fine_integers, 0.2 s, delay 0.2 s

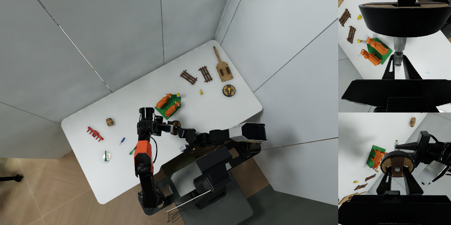R 274 21 211, 70 42 -57, 21 64 73, 25. L 328 73 158, -10 -54 -83, -80 55 -26, 20. Camera 119 148 1462, 20 -10 -98, -46 -89 0
27424,2095,21122,6625,22426,8947,2532,32789,7277,15838,11819,-24541,6639,1990

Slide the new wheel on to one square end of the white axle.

28187,2664,20450,6615,22462,8933,0,32800,7275,15829,11819,-24542,6638,0
